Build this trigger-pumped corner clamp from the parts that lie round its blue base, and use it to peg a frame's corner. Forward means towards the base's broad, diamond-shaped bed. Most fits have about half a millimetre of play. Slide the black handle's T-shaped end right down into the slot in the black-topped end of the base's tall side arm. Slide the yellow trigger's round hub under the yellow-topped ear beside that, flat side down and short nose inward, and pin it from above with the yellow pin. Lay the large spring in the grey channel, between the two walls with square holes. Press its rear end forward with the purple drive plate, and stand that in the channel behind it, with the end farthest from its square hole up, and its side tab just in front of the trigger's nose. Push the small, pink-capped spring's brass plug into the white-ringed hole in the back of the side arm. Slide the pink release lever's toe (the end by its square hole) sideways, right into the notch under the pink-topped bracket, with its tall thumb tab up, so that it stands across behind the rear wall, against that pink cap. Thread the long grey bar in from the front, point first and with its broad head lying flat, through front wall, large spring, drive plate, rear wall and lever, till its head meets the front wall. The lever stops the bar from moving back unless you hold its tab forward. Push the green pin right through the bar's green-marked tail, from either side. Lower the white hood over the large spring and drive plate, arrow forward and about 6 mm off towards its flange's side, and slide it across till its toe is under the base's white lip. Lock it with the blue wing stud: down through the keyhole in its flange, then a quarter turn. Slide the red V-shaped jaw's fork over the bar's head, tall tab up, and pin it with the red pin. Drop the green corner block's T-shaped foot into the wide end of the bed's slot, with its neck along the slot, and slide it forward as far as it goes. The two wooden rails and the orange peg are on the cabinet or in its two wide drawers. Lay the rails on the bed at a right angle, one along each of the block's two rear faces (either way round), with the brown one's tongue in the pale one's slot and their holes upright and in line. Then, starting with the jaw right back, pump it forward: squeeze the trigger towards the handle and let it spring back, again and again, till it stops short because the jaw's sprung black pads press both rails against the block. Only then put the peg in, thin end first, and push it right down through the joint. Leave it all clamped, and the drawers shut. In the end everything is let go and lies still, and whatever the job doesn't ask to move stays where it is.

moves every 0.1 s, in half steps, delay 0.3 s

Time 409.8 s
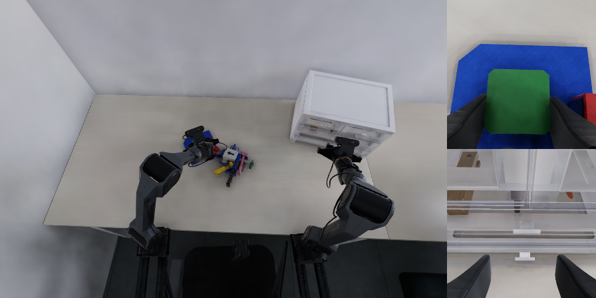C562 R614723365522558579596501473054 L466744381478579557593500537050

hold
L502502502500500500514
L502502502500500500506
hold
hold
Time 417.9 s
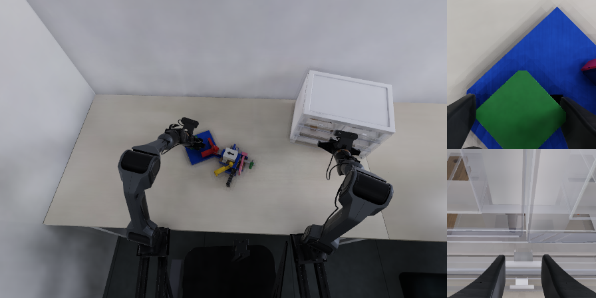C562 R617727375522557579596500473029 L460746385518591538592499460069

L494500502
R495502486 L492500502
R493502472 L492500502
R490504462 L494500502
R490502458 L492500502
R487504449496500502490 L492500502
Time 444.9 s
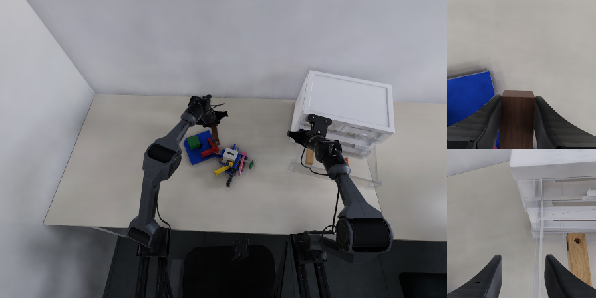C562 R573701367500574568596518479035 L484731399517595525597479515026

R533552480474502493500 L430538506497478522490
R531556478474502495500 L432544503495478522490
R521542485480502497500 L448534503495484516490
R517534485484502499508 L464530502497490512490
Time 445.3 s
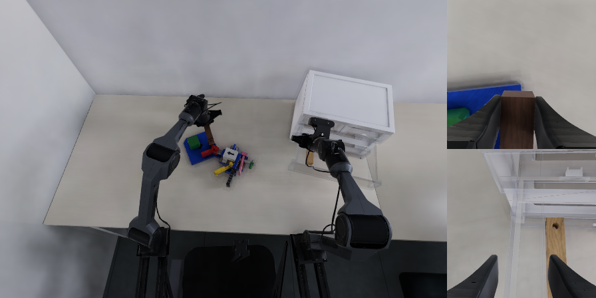C562 R580707363505582557597509478041 L474733401504596527596488527026

R517534483484502499508 L476526503500494508490
R517534483484502499500 L480526503500496508490
R515534483484502499500 L482526505502496506490
R511530485486502499500 L486524507502498506490
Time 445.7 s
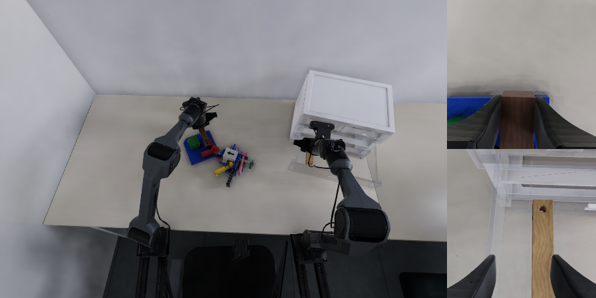C562 R583713360507587550597505477045 L468738401495597525594496534026

R511528487486502501500 L486520507
R511526487488502501500 L486518507
R511524487488502501500 L486518507
R509524490490504501500 L486518507502496504490
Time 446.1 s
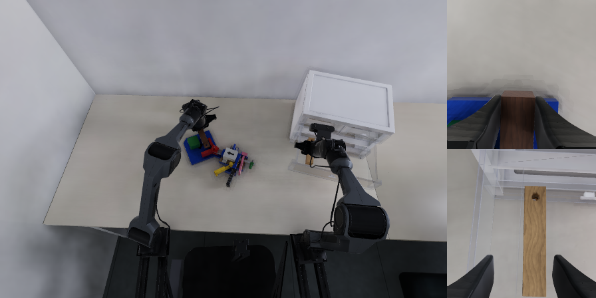C562 R585716357508590543597502477049 L467741401493597523593498536026

R506520492492504500500 L486512507
R504516496494504502500 L486508507
R504512498494504502500 L488504507
R504512498496504502500 L488504507
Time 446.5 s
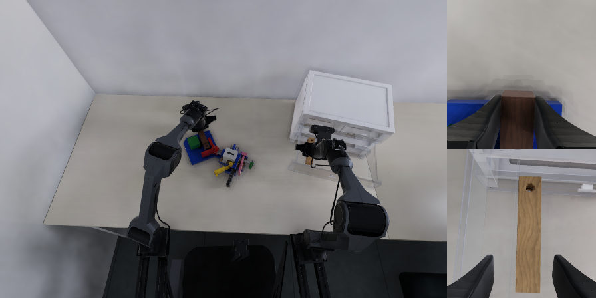C562 R586719356509591539597500477049 L466744400492597523593498536026

R502510498 L488504507
R502508500 L490504506
R502508500 L494504504
R502506500
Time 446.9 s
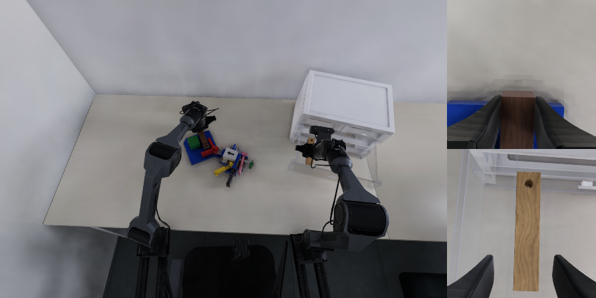C562 R586719355509592538597500477049 L466744401492597524593499537026

hold
hold
hold
hold
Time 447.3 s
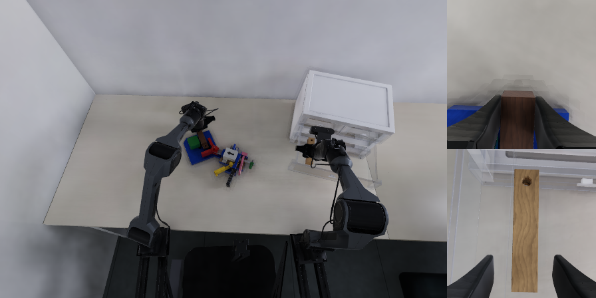C562 R587720355509592537597500477049 L465745401491597524593500537026

L498504500
L494508502
L492510502
L494512500
L496514498
L498510498
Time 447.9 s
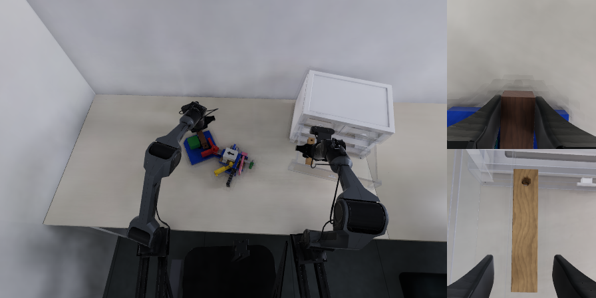C562 R587720355509592537597500476049 L465745402491597524593499537026

L498506498
hold
hold
hold
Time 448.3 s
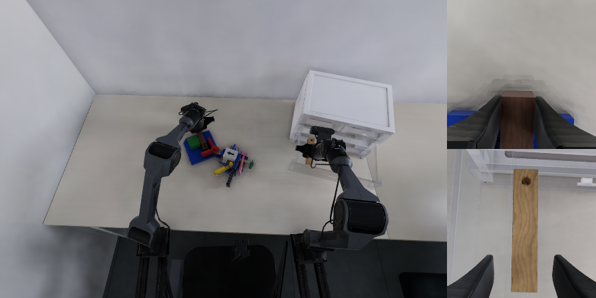C562 R587720355509592537597500476049 L464747402491597524593499538026

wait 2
L498502500502500502514
L498502500502500502510
L500502500500500500505
L502496500
L504496500
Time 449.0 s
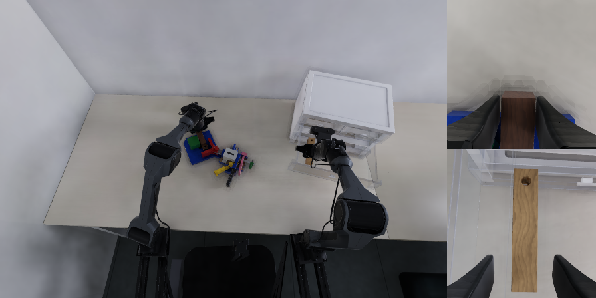C562 R587721355509592537597500476049 L464747402490596525593500537033

L504496502
L502496500
L502496500
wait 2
R502514508
R505526516
R507528516498502500500
R505526514
R505522512
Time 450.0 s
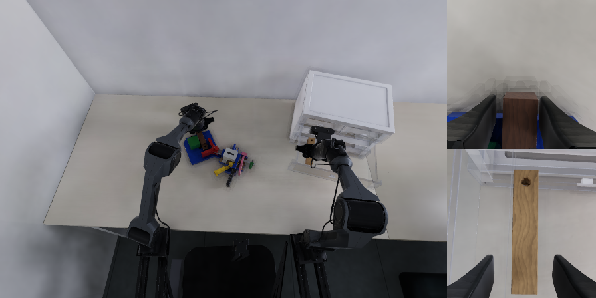C562 R587722356509592537597500476049 L463747402490596525593500538035

R503518512
R503510510
R502510508
R502512506
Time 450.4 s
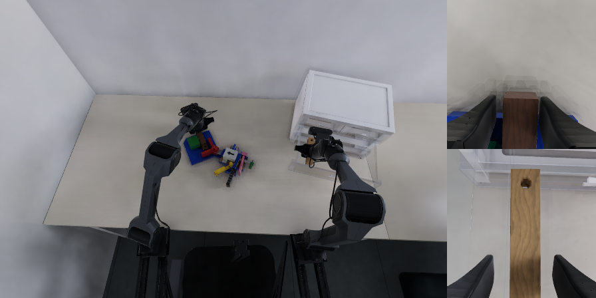C562 R587726358509593536597500475049 L463747401490596525593500538035

R504514508
R504516508
R502510504
R502504502
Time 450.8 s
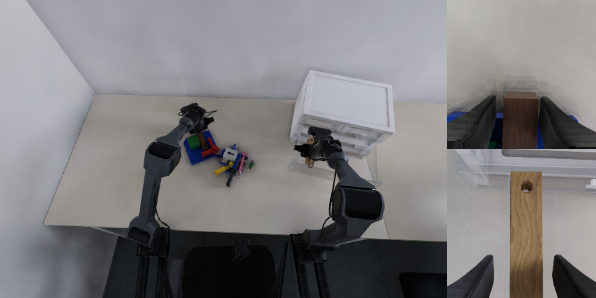C562 R588728359509593536597501475049 L463747401490596525593500538035

hold
hold
R502500500500500498465
R502500500500500498465
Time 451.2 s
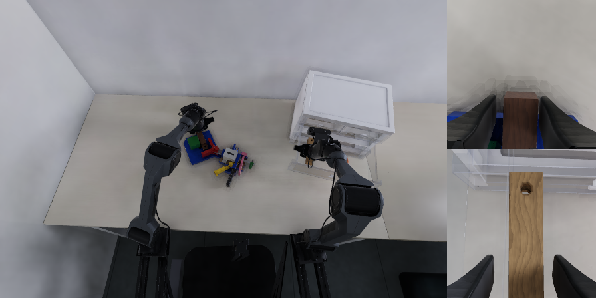C562 R588730360509593536597501475049 L463747402490596525593500538035

R500500500500498498479
R500500500500498498488
R500500500500498498489
R498500500500498500489
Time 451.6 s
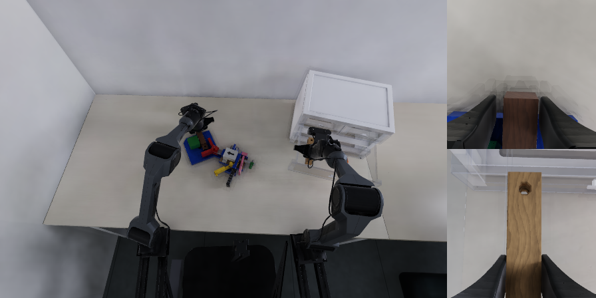C562 R588730360509593536597500474026 L463747402490596525593500538035

hold
hold
hold
hold
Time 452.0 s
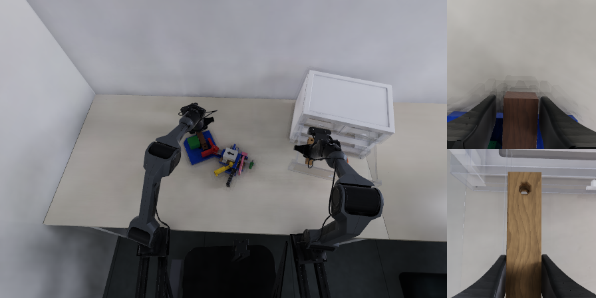C562 R588730360510593536597500474026 L463747402490596525593500538035

R498478500 L504478496
R496454500 L506456492
R474430509506500508490 L500442502510506503500
R453410520517502513490 L493438514518510505500
R437410525521502517490 L487450525524516507500
R431416524521500521490 L484464531527518511500
R431422522519502523490 L482470533527520511500
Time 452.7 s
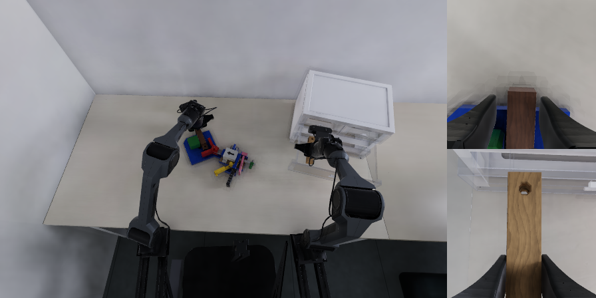C562 R587725360508593537597501475026 L463740402490596527593499538035

R451442515513502517490 L487484523518514509500
R447440513513500517490 L487480523518514509500
R442434509515500519490 L487476523520516509500
R434424509517500523490 L487470525524520509500
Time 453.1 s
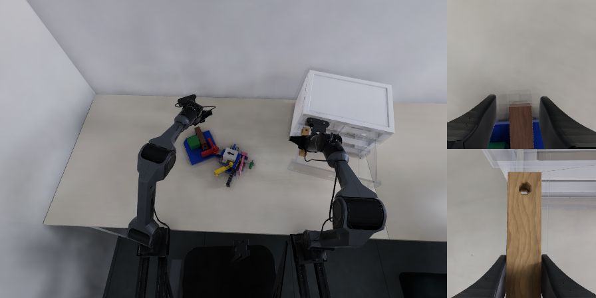C562 R577714364499589546596513476026 L461733406490591541596497529035

R450438509513502517490 L491478520518516507500
R450436505513500517490 L493476518518516507500
R444430501513498521490 L495472518520518509500
R434420499515498523490 L495466518523522511500
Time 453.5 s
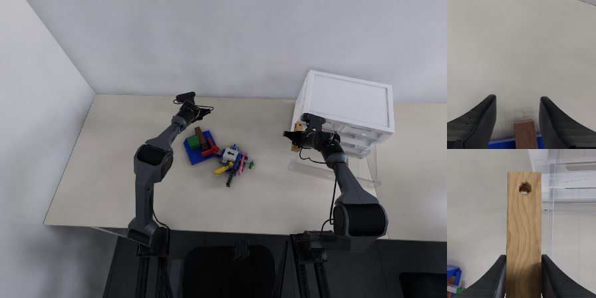C562 R568707366491585551595523478026 L459728410491585551598498521035

R450434501513498519490 L497476514516518509500
R450434497513498519490 L499476512516518509504
R446430493511496521490 L503474512518520509500
R435420489513496525490 L503468512522524509500
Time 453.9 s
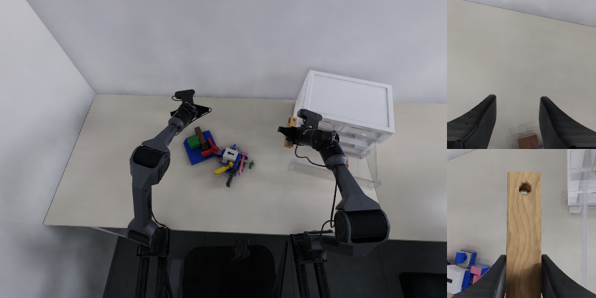C562 R559699366482581556592533481026 L458723413493579560599500512035

R451434490511496519490 L505476510516518507500
R453432488511496519490 L506474508516518507500
R447426483511494521490 L508474504518522507500
R439416479513494525490 L510468503520526509500
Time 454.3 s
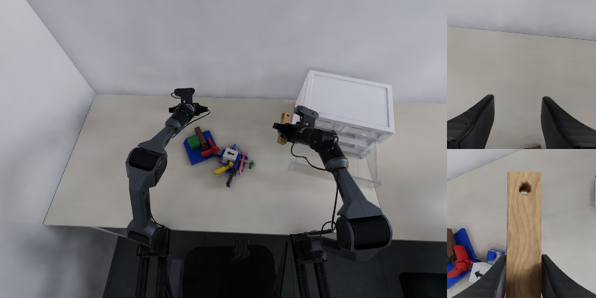C562 R552692366475576559590542485026 L458719414496574567600502504039

R453432482509494520490 L508478504514520507500
R455432480509494522490 L512478499514520507500
R451426474509492524490 L516476495516522507500
R444414469511490525490 L518472493518526509500
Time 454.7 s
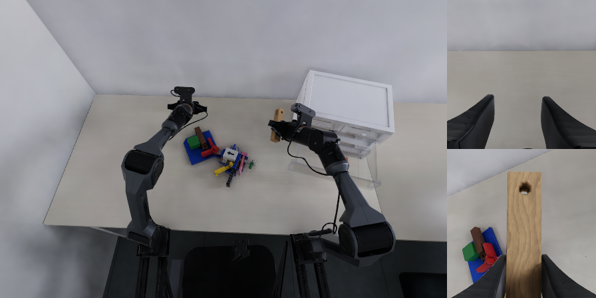C562 R543683364464570562585552490026 L458713416501566575600506493039

R457430474509492520490 L514480497514520507500
R458430470509492520490 L518480493514522505500
R454426464507492522490 L519480489514524507500
R448414457509490526490 L523476485516528507500
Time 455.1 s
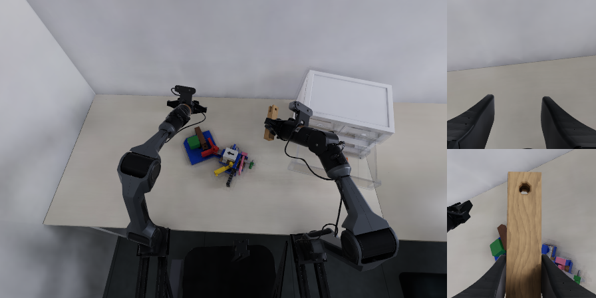C562 R535675361455563563579561495026 L460708416507560580598511483039

R462430466507492520490 L519482489512522505500
R460432464505490522490 L525480481514526507505
R454432456501488526490 L531476472516530509505
R458438458501488524490 L529480475514528507500
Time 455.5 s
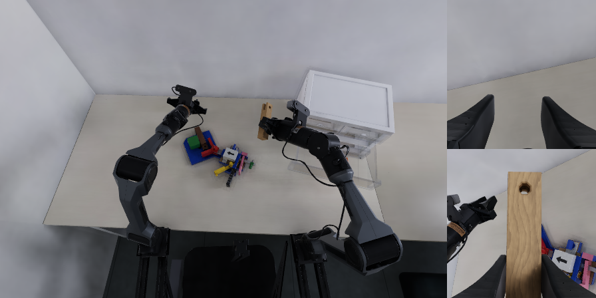C562 R529667357448557563573568499026 L462704415514554583596515474039

R456448462495488526490 L534476468518534509500
R452460466489490527490 L538476458520538509500
R451484474479490527490 L545476444521544511500
R451506484473492527490 L551476435521548511500
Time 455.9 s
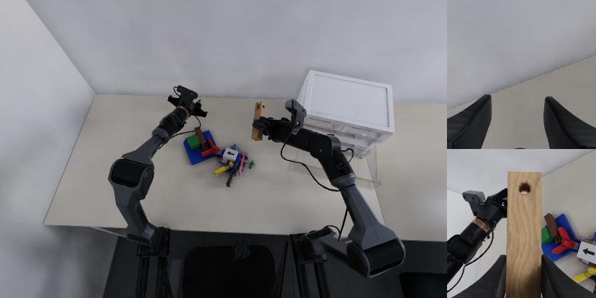C562 R522659352438550560564576503026 L466699411525547585590521462043

R454534496465494524490 L552480427518550509500
R456552504457496522490 L552486421516550507500
R470542502469498516490 L539496442508534504500
R474542499469498516490 L537500438508532504505
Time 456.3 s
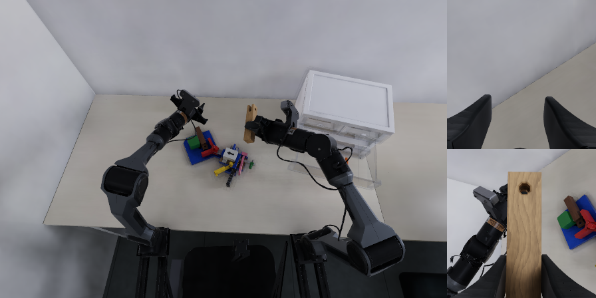C562 R515659349429547553553584497026 L471693403541539582577533446043

R472542499467498516490 L537500430508536504505
R476534497471498514490 L533502438506532504500
R476538497469498514490 L533504430506534504500
R476540497467500516490 L532508420506536504500
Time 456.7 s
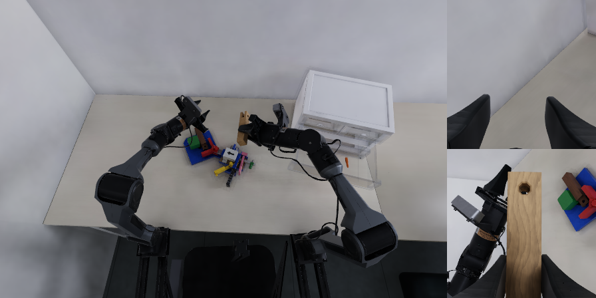C562 R510667351425549544546587481026 L477690393556534575564539434047

R476536495469500516490 L530510426504534504500
R476536495469500516490 L530510420504534504500
R476536495467500516490 L528510414504536504500
R478534495469500516490 L526512417502534502500
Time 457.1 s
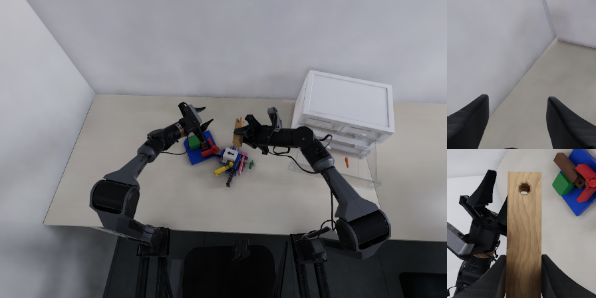C562 R507675352422551537540585467026 L482689383568532566551544426048

R478534495467502516490 L526514413502536502500
R478534493467502516490 L523516409502536502500
R480532493469502516490 L521516407500536502500
R480532493469502516490 L519516405500536502500
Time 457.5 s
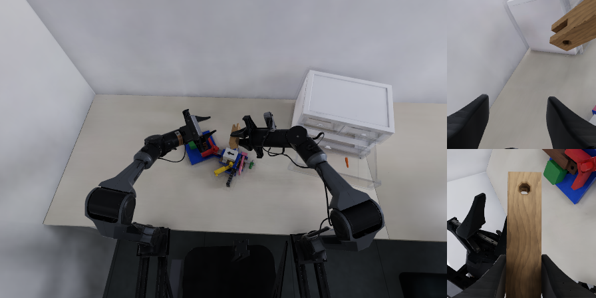C562 R504682353420551531534581452026 L486689371578531554536548420048

R480530493469502516490 L515518403498536502500
R482526495469504516490 L513518407498534500500
R486516493477502513490 L510516429496526500500
R484520493475502513490 L506514456496516500500
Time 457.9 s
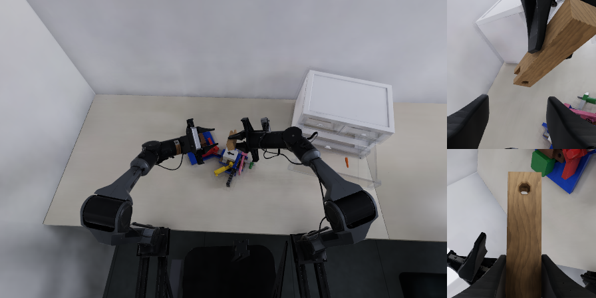C562 R502689353418551526527574439026 L489689357586531540521551416048

R484524493473502515490 L503512478496508500500
R484526493471504516490 L503510486496504500500
R486514491477502513490 L503510488494504498500
R488508491481502511490 L503510488494504498500
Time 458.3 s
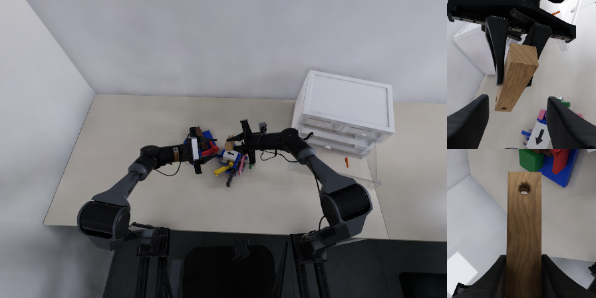C562 R500695354416550523521567429026 L490690348590531530510552415048

R488504491483500511490 L503512488494504498500
R488506493483500511490 L502510492
R488506493483500511490 L502508496
R488506491483500511490 L500506498
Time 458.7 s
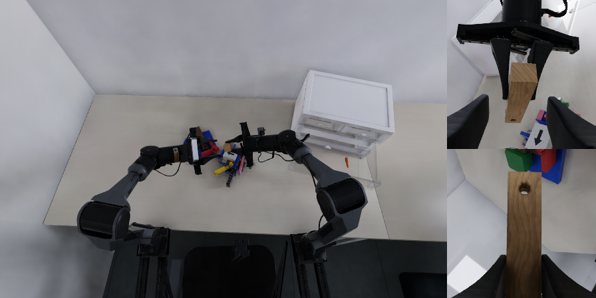C562 R499699354415549520515559421026 L490690347591531529510552415048

R490506491483502511490 L500506500
R490502491485500511490 L500504500
R490496491491498510490
R492490490494498508490
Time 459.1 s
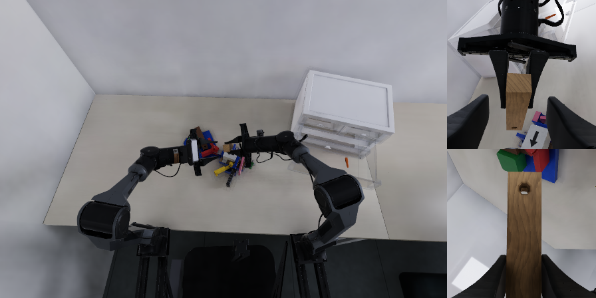C562 R498703354414548519512554417026 L490691346591530528509550414048

R492488490496496506490
R494488490496496506490
R494486490496496506490
R494488492498496506490
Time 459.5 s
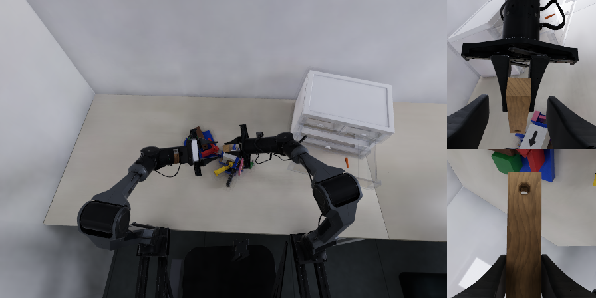C562 R498704354414547518509550414026 L490691346591531527509550414048

R496490496
R498492498
R498496500
hold
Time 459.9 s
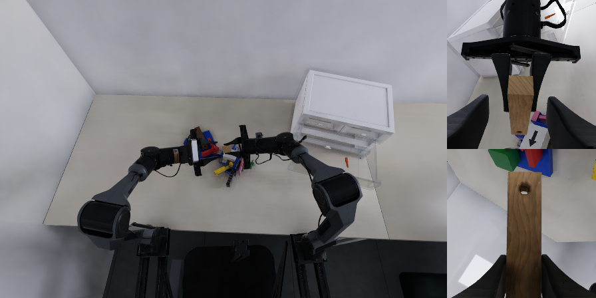C562 R497703353413546516510549414026 L490691346591531527509550414048

hold
L514506503
L528510507498500502500
L524508507
L527504511
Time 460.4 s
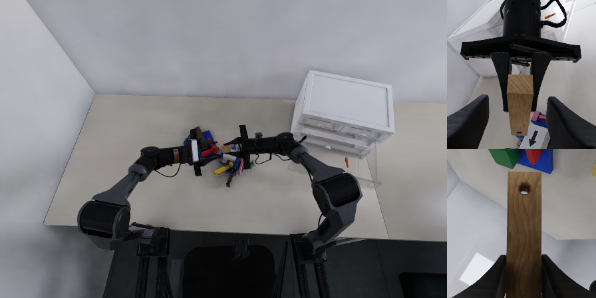C562 R497703353412545516510549413026 L490691346591531527509550414048

L527498515
L523496515
L521494515
L521494513
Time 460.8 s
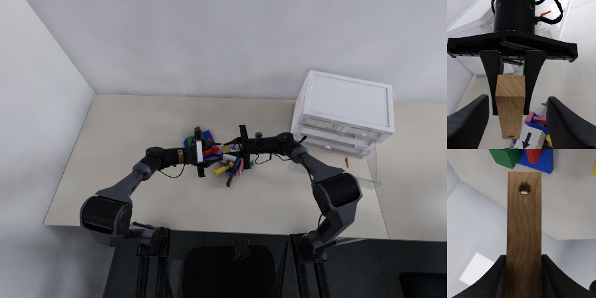C562 R497703353412545516510549413026 L494694346591533526507548412048

L521494513
L521494513
L521494515
L521494515
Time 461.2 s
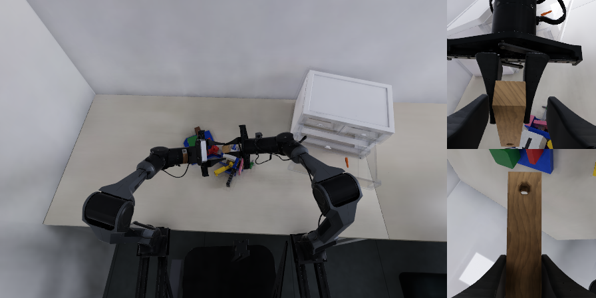C562 R497703353412545516510549414026 L497695347591533526507548412048

L515494513
L510492509
L506490508
L506490508
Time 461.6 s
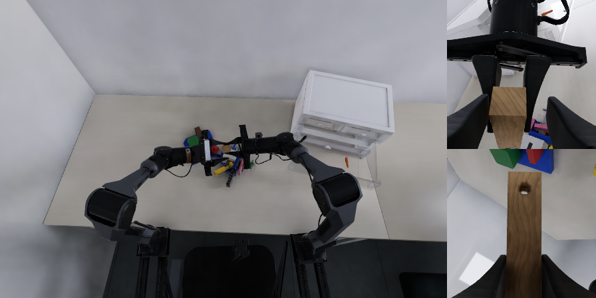C562 R497703353412545516510550414026 L499696348591533526508548412048

L504490508
L504490508
L504492506
L502494504
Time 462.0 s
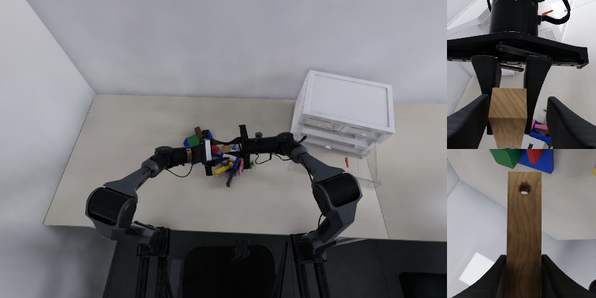C562 R497703353412545516510550414026 L500696348591533526508548413048

L500496502
hold
hold
L500500500500500500466
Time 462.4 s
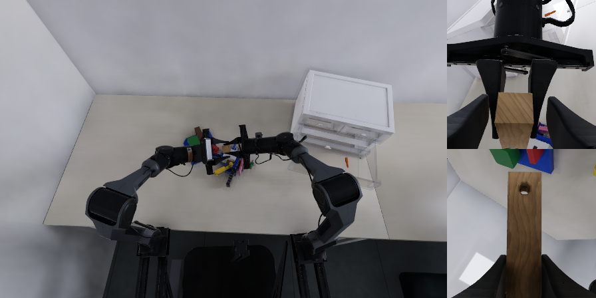C562 R497703353412545516510550414026 L500695349591532527508549413048

L500500500500500500466
L500500500500500500480
L500500498498500500489
L500500498498500500489
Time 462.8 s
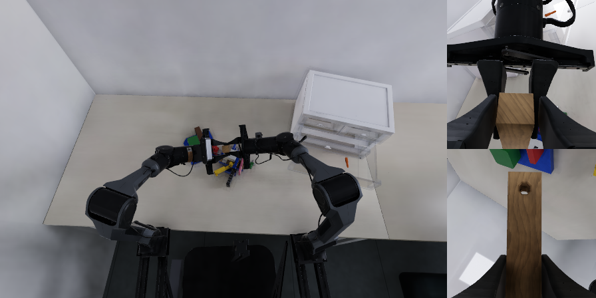C562 R497703353412545516510550414026 L500695349591532527509549413030

L500500498498500500489
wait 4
R500500500500500500514
R500500500500500500512
R500500500500500500507
hold
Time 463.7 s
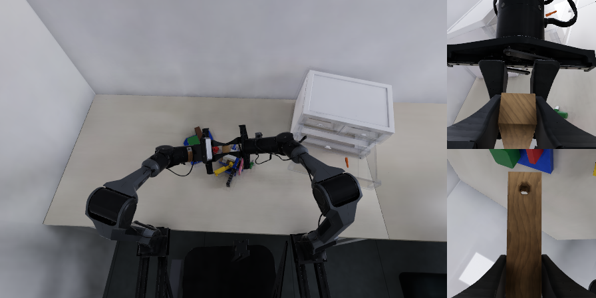C562 R497703353412545516510549414027 L500695349591532527509549413026

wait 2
R516496497
R526490495
R532486492
R525492489
R523494489
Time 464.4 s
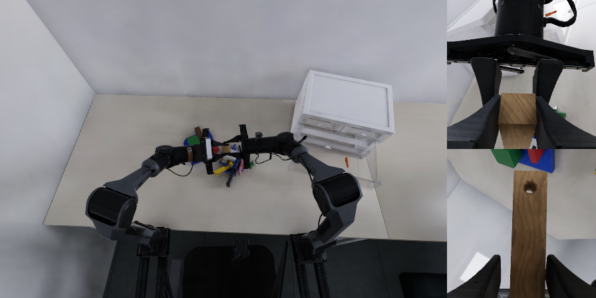C562 R497702353412545516509550414037 L500695349591533527509548413026

R522496491
R524496491
R524496491
R521498489
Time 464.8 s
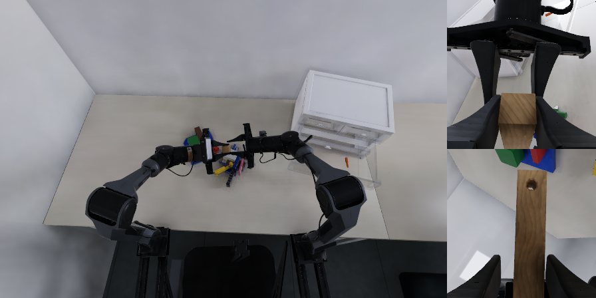C562 R500700353412544516510551414037 L500695349591533527509549413026

R521498487
R517500487
R511502489
R507504490
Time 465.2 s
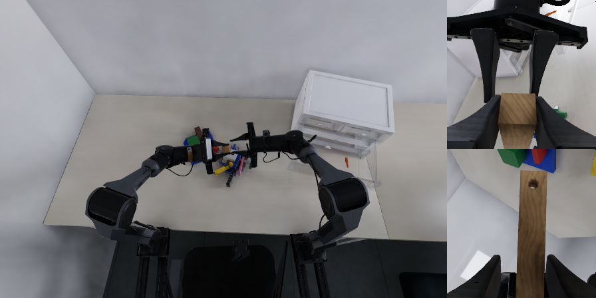C562 R503698353412544517509551415037 L500695349591533527509549413026

R506506492
R506506492
R506506492
R506504492
